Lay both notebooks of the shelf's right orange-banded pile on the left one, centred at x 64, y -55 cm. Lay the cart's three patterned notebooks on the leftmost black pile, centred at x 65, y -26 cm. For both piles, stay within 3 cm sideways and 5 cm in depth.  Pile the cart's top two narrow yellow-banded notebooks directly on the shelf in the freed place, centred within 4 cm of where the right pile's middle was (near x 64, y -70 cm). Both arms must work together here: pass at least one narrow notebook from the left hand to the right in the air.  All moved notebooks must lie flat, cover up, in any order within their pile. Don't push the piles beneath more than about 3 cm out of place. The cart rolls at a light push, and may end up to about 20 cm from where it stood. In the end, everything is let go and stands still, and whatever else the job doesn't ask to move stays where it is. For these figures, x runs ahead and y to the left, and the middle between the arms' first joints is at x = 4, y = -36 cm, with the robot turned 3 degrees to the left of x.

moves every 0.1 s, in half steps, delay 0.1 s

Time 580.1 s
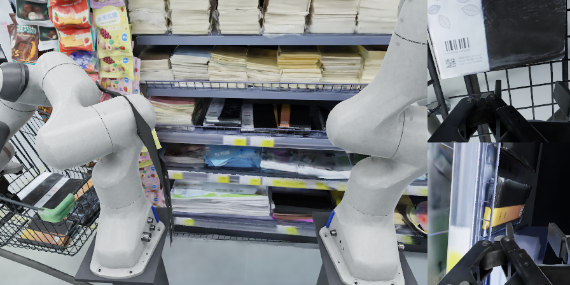C537 R611652479490548587495412548044e594511389 L290728447515599499589486456062e373589438

L479524510
L479522508
L481520508
L485514506
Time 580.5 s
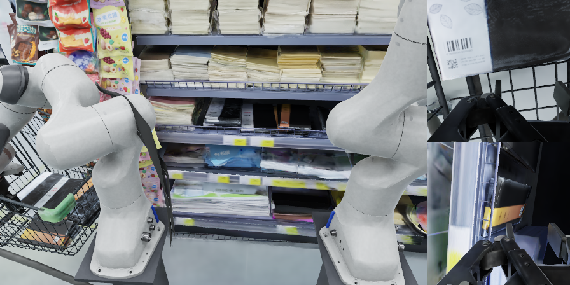C537 R611652479490548587495412548044e594511389 L289729447515599500589487456062e372590437

L491506509
L497502508
L502502504
L504500502
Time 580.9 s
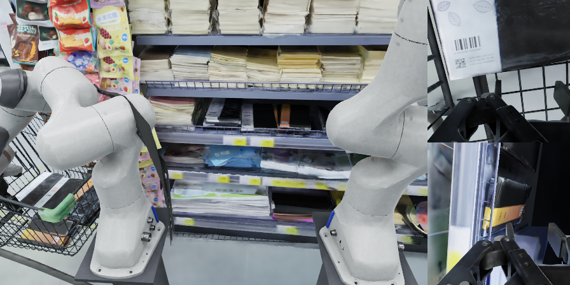C537 R611652479490548587495412548044e594511389 L287731448513599501589488455062e371593436

L504500500
L504500500
L504500500
L504500500
L504500500
L504500498
L504500498
L504500498
L505500505
L507500509
L508500515
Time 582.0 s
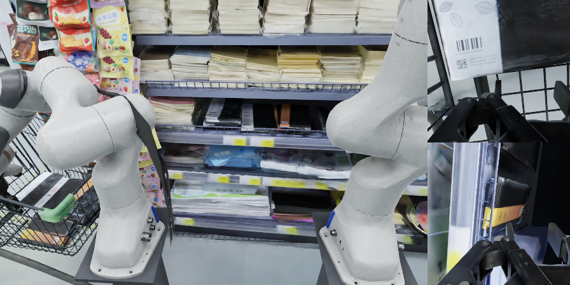C537 R611652479490548587495412548044e594511389 L287731448513599501589489456062e371593436

L508500519
L506502521502500498500
L504502521
L502502516
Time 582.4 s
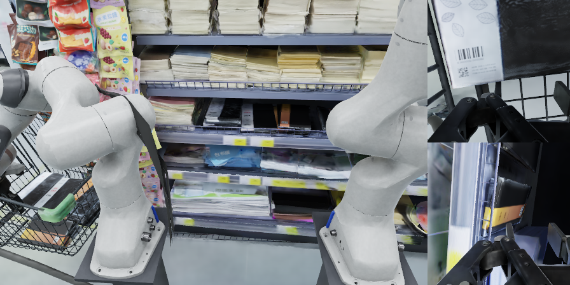C537 R611652479490548587495412548044e594511389 L288731450513599501589489456062e372593437

L502502520
L501502524504500496500
L501504524
L501504524504500496500
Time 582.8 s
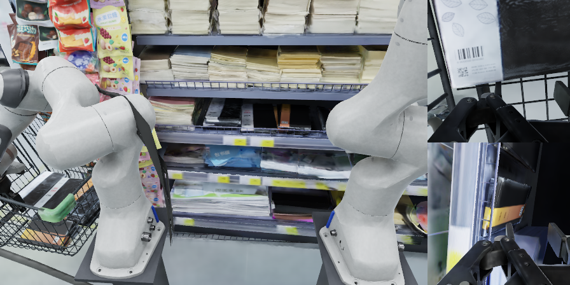C537 R611652479490548587495412548044e594511389 L288731452513599502589489456062e372593437

L501504522504500496500
L502504520
L502504518
L502504516
